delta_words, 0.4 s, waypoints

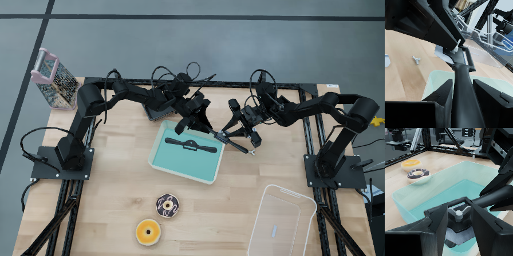R 124 906 390, -88 20 -43, -44 2 90, 21. L 63 924 410, 75 20 -63, -52 -40 -75, 18. Camera 1029, 1 91 41, 100 -1 0

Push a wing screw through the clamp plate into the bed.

R right 1 down 3 open 15 L right 0 close 18
